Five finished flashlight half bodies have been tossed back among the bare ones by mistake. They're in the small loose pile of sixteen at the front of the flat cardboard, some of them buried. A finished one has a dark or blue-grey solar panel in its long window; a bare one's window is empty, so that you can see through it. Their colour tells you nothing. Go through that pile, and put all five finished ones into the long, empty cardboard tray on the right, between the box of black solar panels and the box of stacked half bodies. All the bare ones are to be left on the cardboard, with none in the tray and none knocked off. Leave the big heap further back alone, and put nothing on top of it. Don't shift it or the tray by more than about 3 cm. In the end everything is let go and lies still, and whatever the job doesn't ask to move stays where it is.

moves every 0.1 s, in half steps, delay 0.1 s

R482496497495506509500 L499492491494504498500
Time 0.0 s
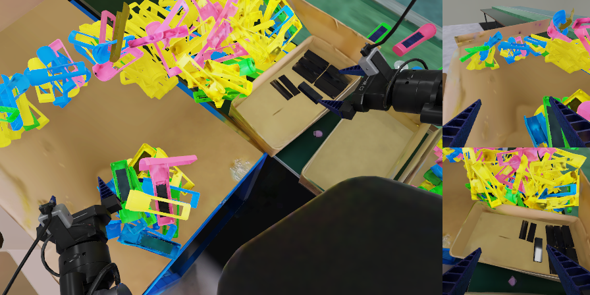C570 R567659352434558548558498582104e637574272 L417661288460528587591501541104e475653171

R464492495490510515500 L498484484489508494500
R436488488484516526500 L492466476486512492500
R418484486478522535500 L493458467482516491500e391464467
R405482481472522541500 L490454464482518491500e383450464
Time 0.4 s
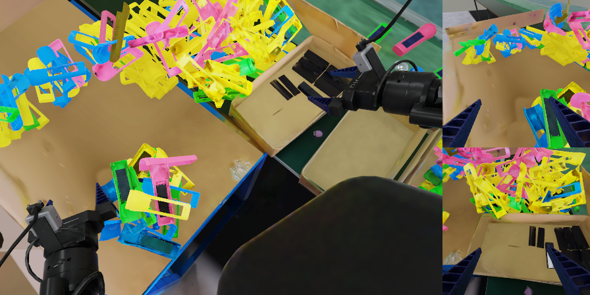C570 R557657352431553550565515574104e637577274 L417658284469539587594498535104e465650168

R398480481470522544500 L492458465482518491500
R398478482470522544500 L490462464482518491500
R396478480468520545500 L491466462485520490500
R394476481467518547500 L487474461485520490500
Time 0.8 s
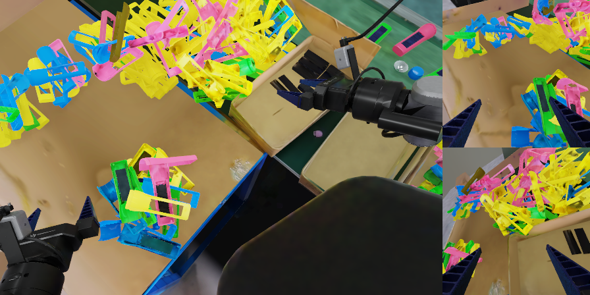C570 R537652349425541552566551555104e636588277 L417650276486552584598493520104e444639162

R394476481467516547500 L485480460483520489500
R385474476466514545500 L485484462485520488500
R377474470464512544500 L485484462486520486500
R371474455469502525500 L487486461487520484500
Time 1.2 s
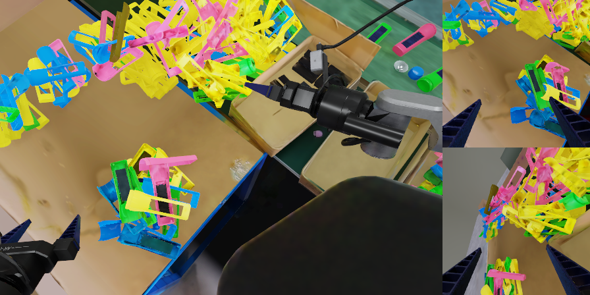C570 R515648345421529554550581530104e630605282 L416646268505562578599485505104e433628160

R372474443476494508500 L488484463489520485500
R404478438491484484500 L488486463490520486500
R436488437503476465500 L488484463491522484500
R462492449513470460500 L489484462492522482500
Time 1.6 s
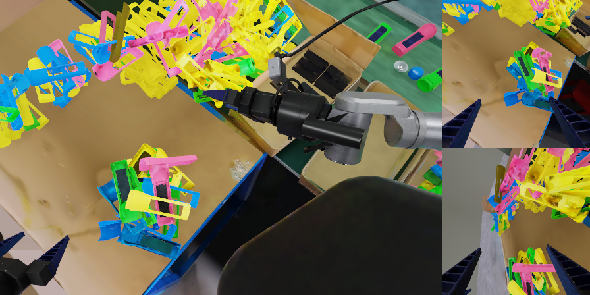C570 R494645334419538545551584521104e618611296 L415643260525567570596474490104e426620161

R473494453515468461500 L488484463492522482500
R481498459512468462500 L492486465494520483500
R480494458511466466500 L491486467496518483500e475452510
R482496463512464468500 L493490474496514488500e478452500
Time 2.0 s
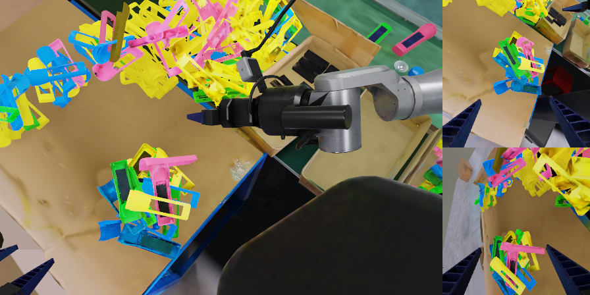C570 R489645324424558530565564541104e607597310 L414640252545565561589461476104e421614165

R480496462511462470500 L493496480495510492500
R480498462509460471500 L499498491498506495500
R480498462506460472500
R479498464506460474500 Le497470486
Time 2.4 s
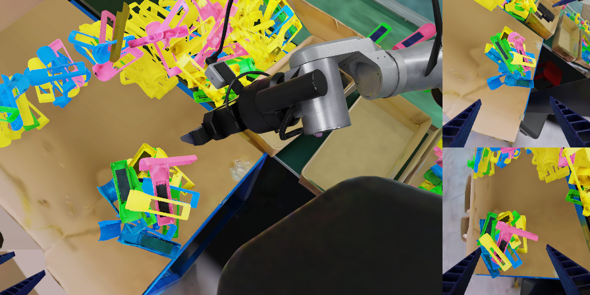C570 R485645315433573514562545565104e596591316 L413639249552564556585456471104e418608166

R480496462504456478500 Le498466484
R481498465503460482500 L498506495
R484498470502464484500
R488500476500472489500
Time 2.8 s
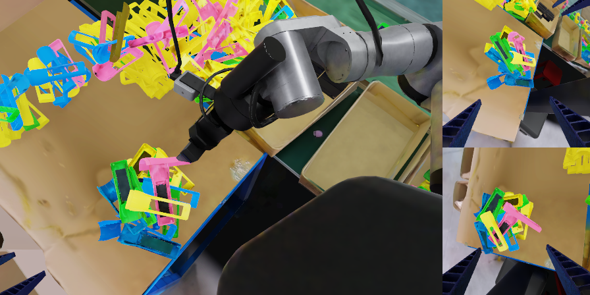C570 R482644308442582499547535581104e584589319 L413639248552564556585456471104e418605165

R490500486498482493500 Le497474490
R497502492500492496500 Le497474490
hold
hold
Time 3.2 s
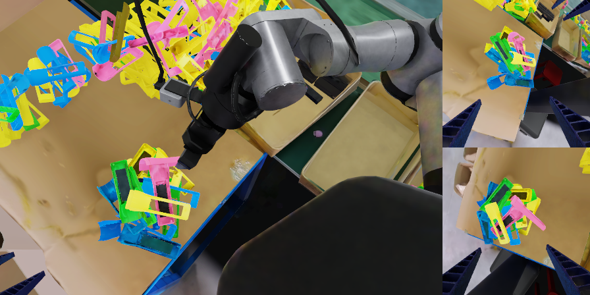C570 R480644304448585490537532587104e578589320 L413639248552564556585456471104e417603163

hold
hold
hold
hold
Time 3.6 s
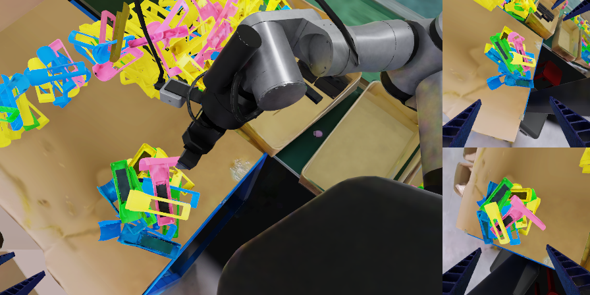C570 R480644304448585490537532587104e578589320 L413639249552564556585456471104e417602163

hold
hold
L510506508492492499469
L518514515485484499469
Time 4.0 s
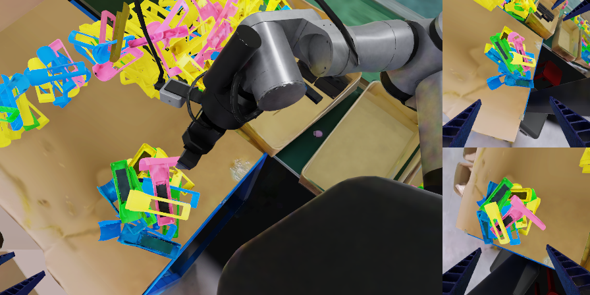C570 R480644304448585490537532587104e577589320 L413639249552565556585455473097e417602163

L532524523477476500482
L542532529468468499500
L551536534468464501500
L553538535467460502500
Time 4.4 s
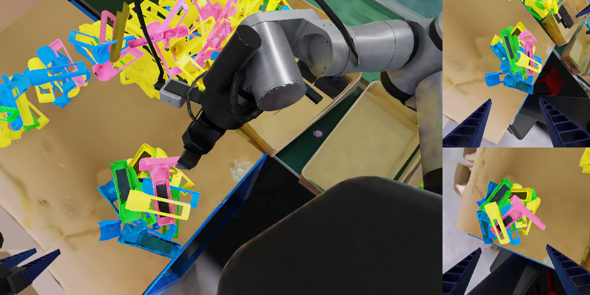C570 R480644304448585490537532587104e577589320 L418643254542573554587452497073e417598162

L556538534470458501500
L554536538473458503500
L554536538475456503500
L556534538478456507500
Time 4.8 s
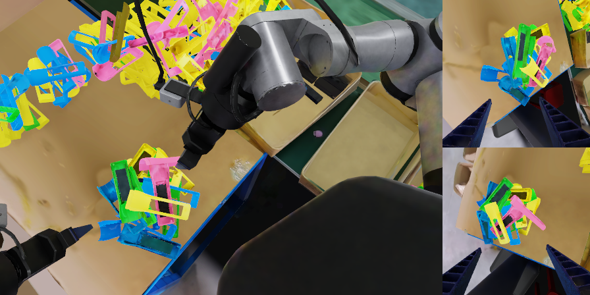C570 R480644304448585490537532587104e577589320 L428653263521586546579457544073e414589168

L559534542481454506500
L560534544483452506500e485578606
L560532544486450508500
L558530544490452509500
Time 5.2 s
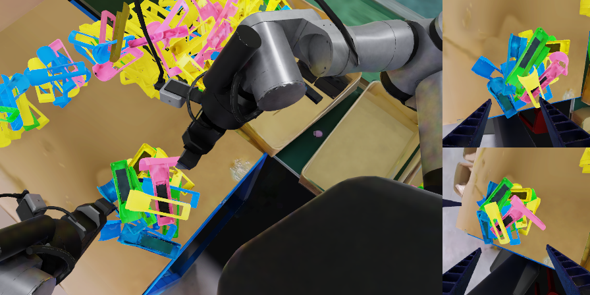C570 R480644304448585490537532587104e577589320 L436660269504592538560468573073e410597183

L552528539494456511500
L547528535494458511500
L535520526497470507500
L523512519500480506500e515494557
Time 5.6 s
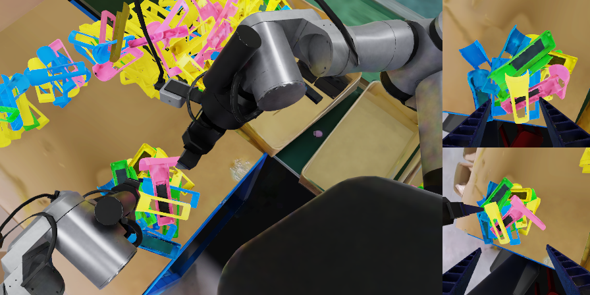C570 R480644304448585490537532587104e577589320 L447667278484594529529476593073e415610208

L509506510499488504500e503482531
L504500506
hold
hold
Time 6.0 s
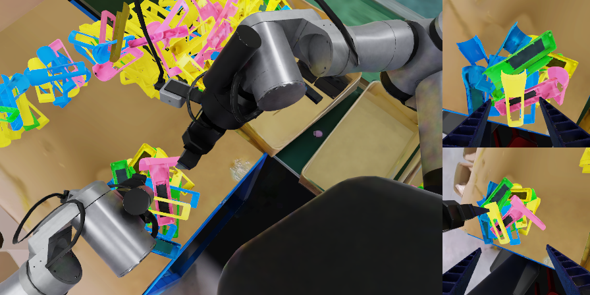C570 R480644304448585490537532587104e577589320 L449669280479594527523478595073e417610215

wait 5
L496520505
L492540510
L490550509500502500500
L488550508e500504496
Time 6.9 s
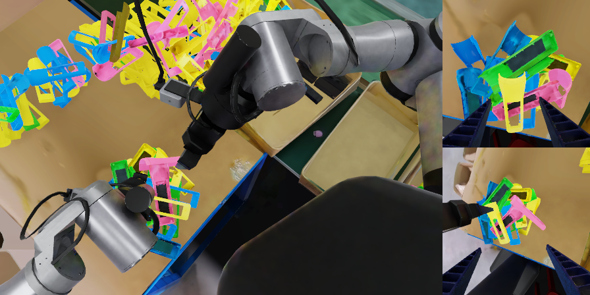C570 R480644304448585490537532587104e577589320 L448673281479594528523477594073e417611214

L492540505e498498499
L489528506
L493522508
L493524506
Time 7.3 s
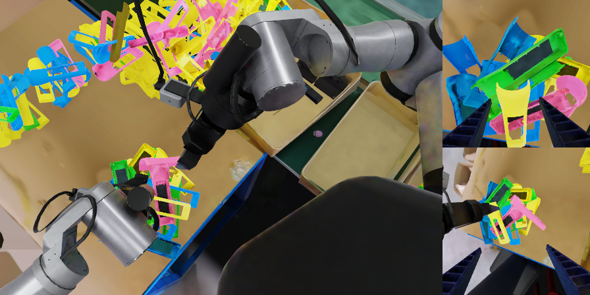C570 R480644304448585490537532587104e577589320 L447681283480594528524477594073e417612214

L495516502500500500460
L498506499500498500460
L500502500500500500460
L500502500500500500460
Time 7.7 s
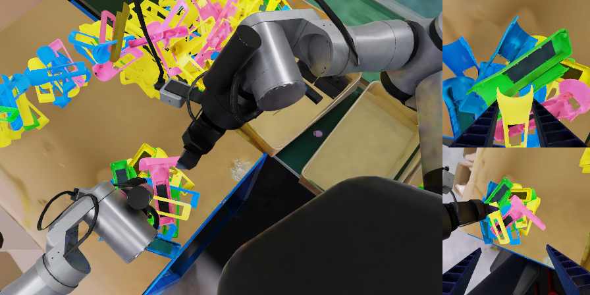C570 R480644304448585490537532587104e577589320 L446683284480594528524477594048e418613214

L498502499499500502460
L498502499499500502460
L498476499
L497452497
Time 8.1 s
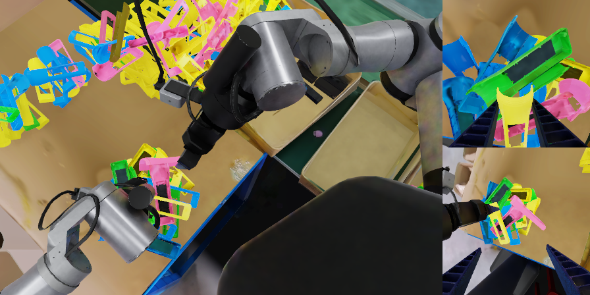C570 R480644304448585490537532587104e577589320 L446683283479594528524478594048e417612213

L466434489494516500490
L437432474485530499490
L407456464481538499490
L395484456477546498490
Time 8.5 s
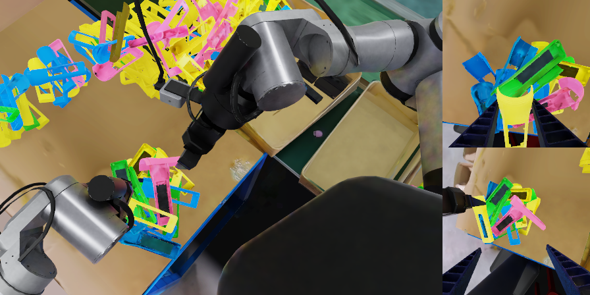C570 R480644304448585490537532587104e577589320 L438672278484596522540486591048e413604209

L390526452476544495490
L394556453477542493490
L411574453479534492490
L424576463486526492490
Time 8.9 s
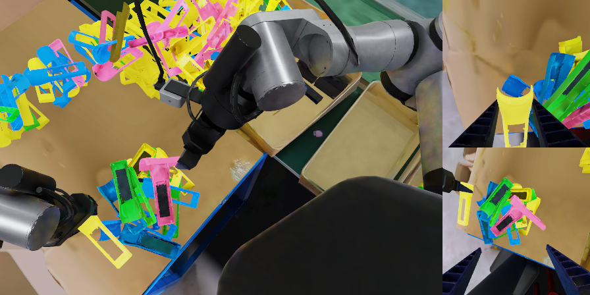C570 R480644304448585490537532587104e577589320 L417678269494599509569498572048e411599201

L441574469488522493490
L451572473489520494490
L470558484493512495490
L484544492496504499490
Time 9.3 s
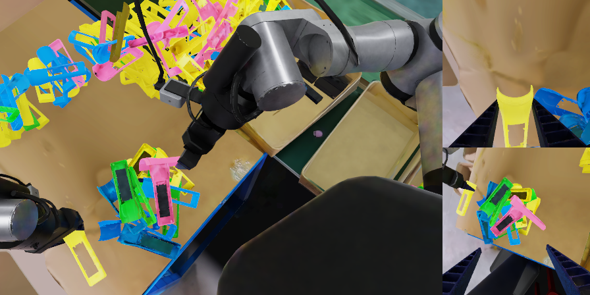C570 R480644304448585490537532587104e577589320 L405693263499600502580500559048e412604202

L496536500
L499536497
L501520498500500500521
L501506498500500500521
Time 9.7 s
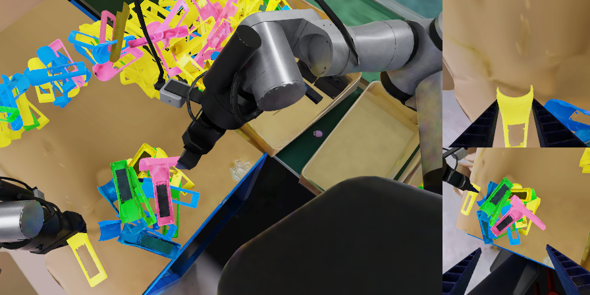C570 R480644304448585490537532587104e577589320 L404700262500600501581500558049e413608204

L499500502500500500517e503510499
hold
hold
hold
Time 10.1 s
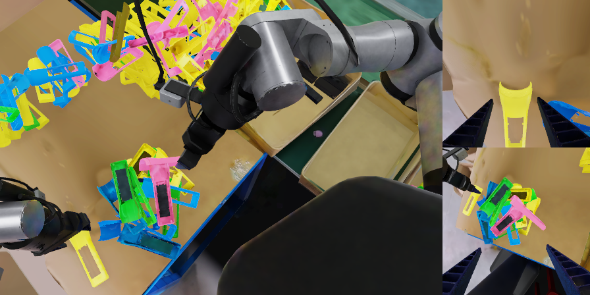C570 R480644304448585490537532587104e577589320 L404701263500600501581499558068e414609204

hold
hold
hold
hold
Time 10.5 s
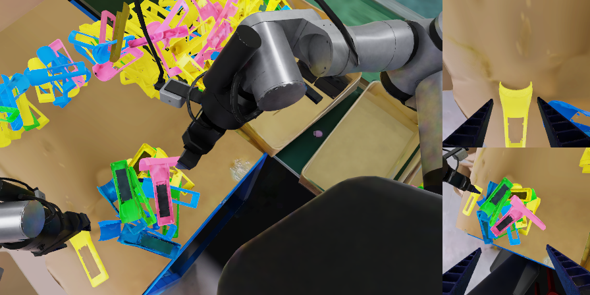C570 R480644304448585490537532587104e577589320 L404701263500600501581500558068e413609204

hold
hold
R486510491494510498461 L501476498
R474520479489518496461 L501452498
R458534465482530491475 L504418495511508494500
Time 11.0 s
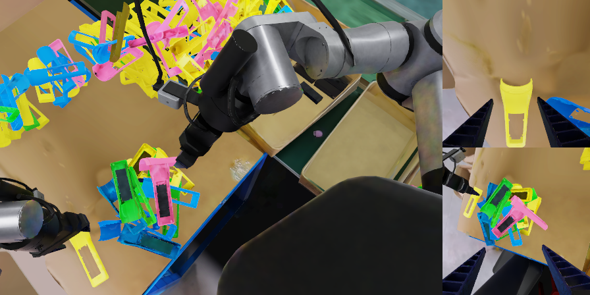C570 R478646303449585490541534584081e574591320 L404698262500600500581500558068e413607202

R444544455477542487494 L511400487523516485500
R435550445475546486500 L513384473533522481500
R433552445476550484500 L521374467539526476500
R431554444476550484500 L518370464542526480500
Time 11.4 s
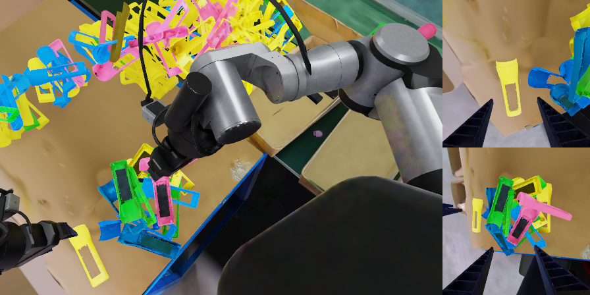C570 R466655292454588491569542559066e559597318 L407676258514597518587479545068e410593187

R431556446475550486500 L518372464543526482500e526400403
R438552451479548488500 L516384463538522485500e537386431
R442548455482546487500 L513408466531516486500
R469526475490524492500 L504448478517508494500
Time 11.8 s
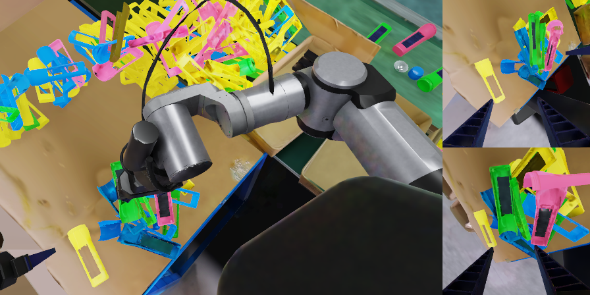C570 R452666281459591492588541522066e542604311 L412649252534584543588456517068e415572169

R482516487495514496500 L496466481512504496500
R479518488493518495500 L504460484515506495500
R485512488495512496500 L497476490507502498500
R496504500 L497494497
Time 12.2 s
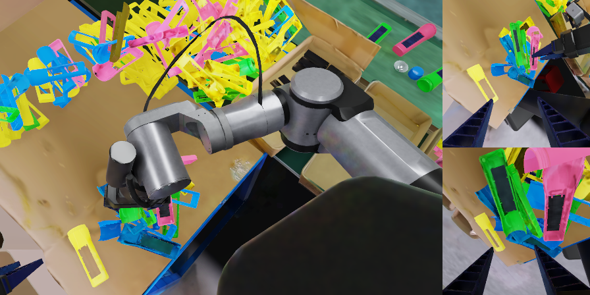C570 R447670276462592492592539508066e535606307 L413640249539578550587452507068e421556170

R499500504
hold
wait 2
R494522500
R486544497502498501500
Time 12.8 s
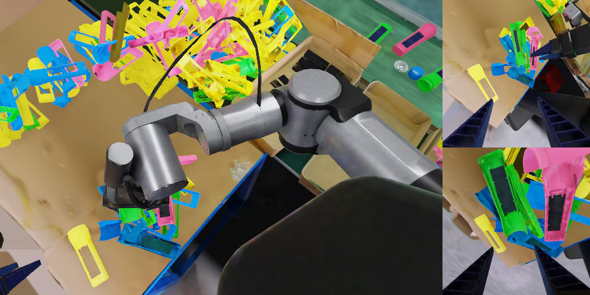C570 R446671277462592493592538507066e534607306 L413639248539578550587452507068e421556170

R485556494
R484554496
R488544498
R490532498
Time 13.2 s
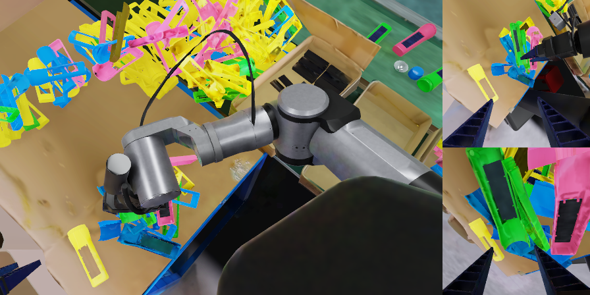C570 R443680276462592493592538508066e532611302 L413639248539578550587451507068e421556170

R490526498e490498492
R492526499e489496494
R496516500501500498460
R498504499500500500460
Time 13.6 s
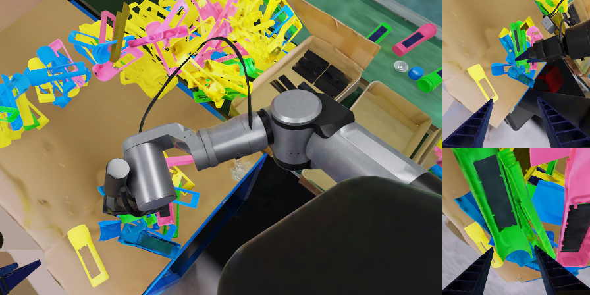C570 R441686276462592493592538508059e530612300 L413639248539578550587451508068e421556170

R500500500500500500460
R500500500500500500460
R500500500500500500460
R502500501500500500460
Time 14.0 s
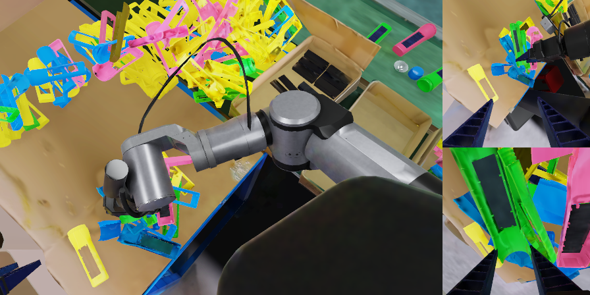C570 R441686275462592493592538508051e530612300 L413639248539578550587451507068e421556170

R502478501
R500458500
R509432504500502500490
R525418507499504497490
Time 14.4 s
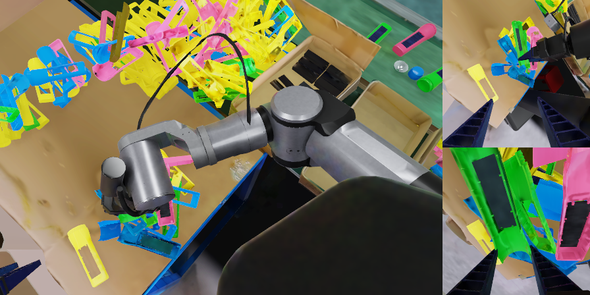C570 R442681276463593493593537508051e530609302 L413639248539578550587451507068e421556170

R554414516498506495490
R579418522498510493490
R599464527499514491490
R609508529498514489490
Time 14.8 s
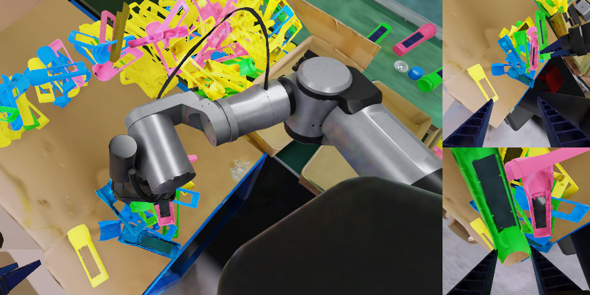C570 R455665280468594495595532500051e538603310 L413639248539578550587451507068e421556170

R602538524496512488490
R587544520497510490490e567534515
R562538513498508493490e547532505
R542526507500506496490
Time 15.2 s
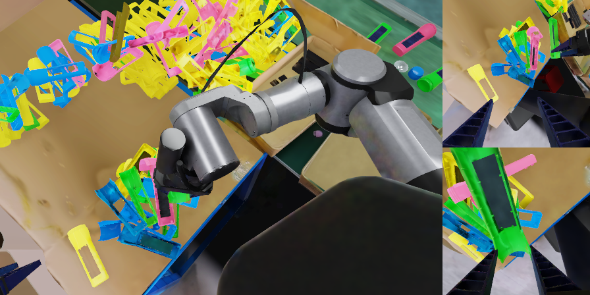C570 R475672285475597496597525491051e552606315 L413639248539578550587451507068e421556170

R520510503
R506504500
hold
hold
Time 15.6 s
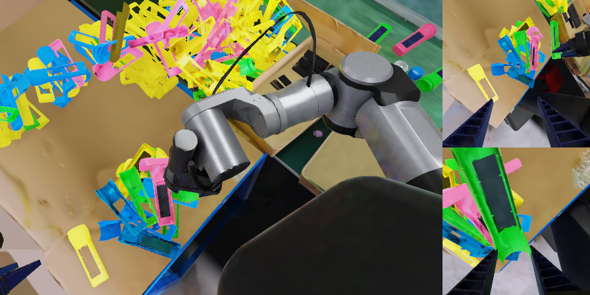C570 R478674286476597496597524489051e557607316 L413639248539578550587451507068e421556170

R521500517498504499490 L512514509493496502495
R542500535499506497490 L523528517484490502495
R569498561500510496490 L543544527477488504500
R547496539499506497490 L534534524483492504500
R554496548499508497490 L528524523487490506500
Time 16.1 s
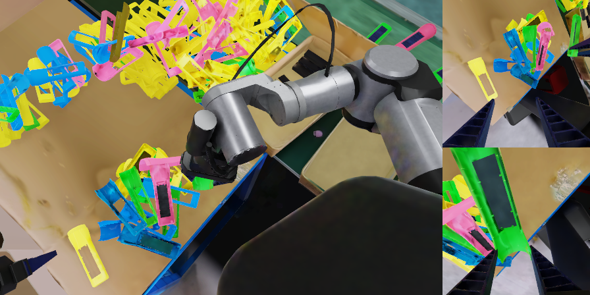C570 R488675295478598497596521484051e566606317 L417646252533585542587456521064e419558172

R539496532 L527530519483490504500
R562498558499512497490e569496498 L553556531474486507500e519412629
R590496577497514497490e595490493 L565580542462474511500e537412685
R617498592500518496490 L574588543456472515500
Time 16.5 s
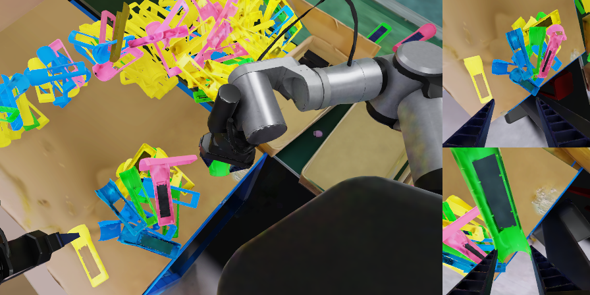C570 R500674305480598497596519478051e579603318 L424654260523592533586465538064e422550189

R617496581500518496490 L574588543459472519500
R628496536498518495490 L564578539466476517500
R635496494498518495490 L553568535470478516500e580532639
R637498460498516493490 L536550529480482514500
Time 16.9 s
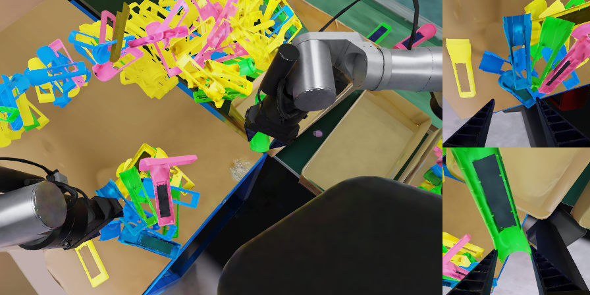C570 R527673318483599499592515465051e602594312 L437670269506599509577490563064e437544228

R635498449500516496490 L528536521486490510500
R635506442498514495490e578376418 L512518509492494505500
R638512441498514493490e539354421 L507506503
R626540443498514493490 Le480506490
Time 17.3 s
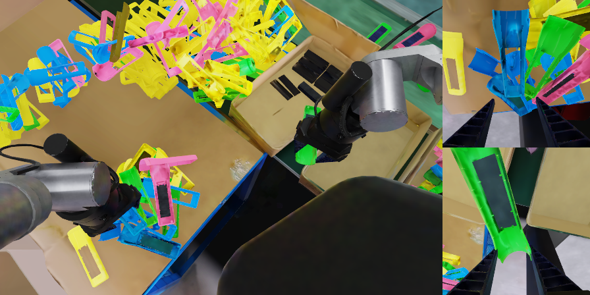C570 R555674309486599501588513454051e621574298 L442676273500600500573500569064e444550239

R619566447498514493490 Le475508486
R583586457495510496490 L505504498
R556598470495506496490e513560516 L503504497
R534598483498506499490
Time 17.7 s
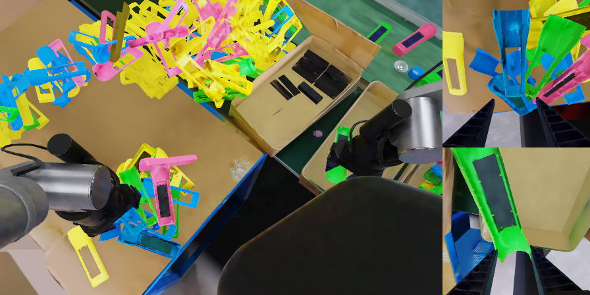C570 R574685301489599502585510448051e623562292 L442676273500600500573500568064e441550238

R527594487 Le475508486
R519572490 Le470510482
R514554492e518560487
R506542500e516554485
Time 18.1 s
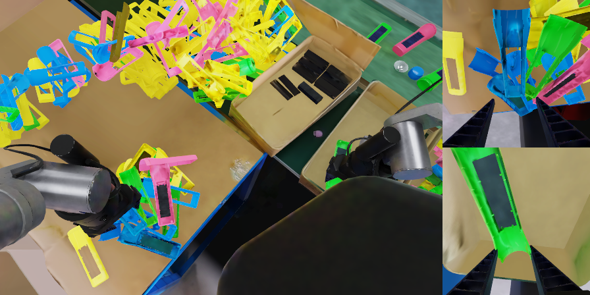C570 R580705297490599501584509446051e625579295 L442676273500600500573500569064e438552237

R503538503
R501522503501502498518 Le479508488
R499506502501502498518 Le481508488
R497500501500500500515
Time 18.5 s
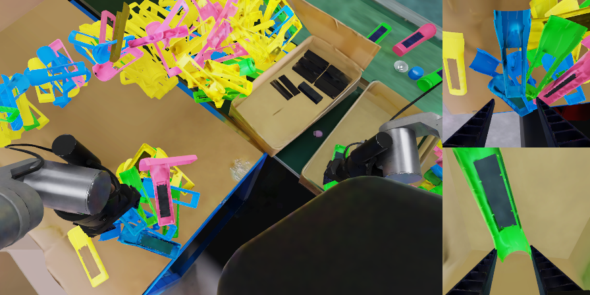C570 R581711297491600501583508445059e627587293 L442676273500600500573500569064e437552236

hold
hold
hold
hold
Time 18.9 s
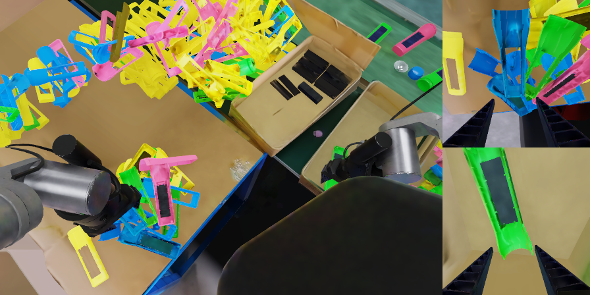C570 R580711297491600501583508445068e627587293 L442676273500600500573500569064e436553236

hold
hold
hold
hold
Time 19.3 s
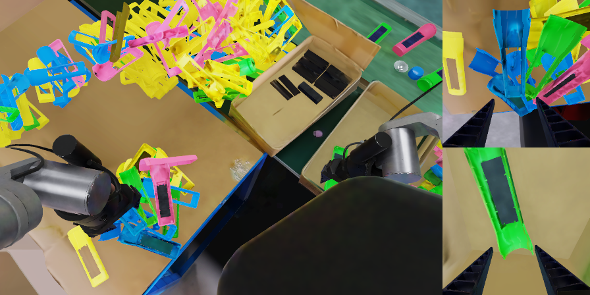C570 R580711297490600501583508445068e627585293 L442676273500600500573500569064e436553236

R502476501 L500520500
R504450501 L500540500502502501500
R488422504499500504500 L501546498
R468404505495500507500 L499542497e479538505
R446392514496498509500 L497534501e475538499
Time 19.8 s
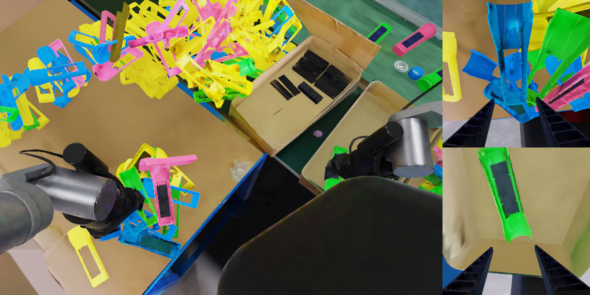C570 R579699298489599499583509444068e625575293 L442684272499600501573500568064e436557238

R429388518496498511500 L504528501
R402412522492498516500 L501524503
R384436531488498521500 L501524503
R371452534489498524500 L499514502500500500460e481522493
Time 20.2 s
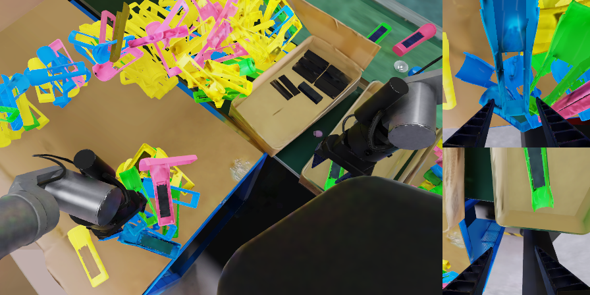C570 R562679300479597492582513444068e622565294 L442689272500600501573500568064e433563239

R371458536490500522500 L499504502500500500460e478518485
R368460533487500523500 L501500503501500498460
R366458537486500525500e463628541 L501500503501500498460
R367460535487500523500e443618543 L497476503500498500460
